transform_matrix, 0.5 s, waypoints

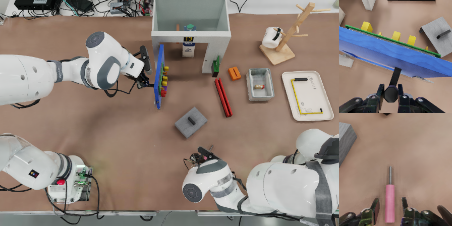R 53 -152 24, 45 -29 -85, -53 -85 1, 38. L 380 139 211, 9 -36 -93, -97 -24 0, 23. Camera -89 21 1043, 35 1 -94, 0 -100 -1
right matrix: 0.720 -0.533 0.445 0.053 -0.449 -0.846 -0.287 -0.152 0.530 0.007 -0.848 0.024; gripper: 0.038
left matrix: 0.224 -0.971 0.087 0.380 -0.901 -0.241 -0.362 0.139 0.372 0.003 -0.928 0.211; gripper: 0.023

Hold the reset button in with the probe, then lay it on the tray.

right matrix: 0.716 -0.535 0.449 0.053 -0.451 -0.845 -0.286 -0.149 0.533 0.002 -0.846 0.018
left matrix: 0.227 -0.970 0.086 0.379 -0.900 -0.243 -0.361 0.139 0.371 0.005 -0.929 0.211; gripper: 0.000
